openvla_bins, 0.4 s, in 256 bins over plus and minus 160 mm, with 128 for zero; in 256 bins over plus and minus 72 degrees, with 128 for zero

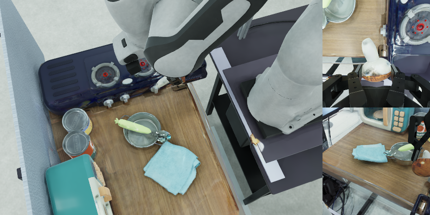R 33 -94 837, 31 35 88, -29 -85 44, 49. Camera 847, 0 -41 -91

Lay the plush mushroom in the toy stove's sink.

146 70 159 128 128 128 27
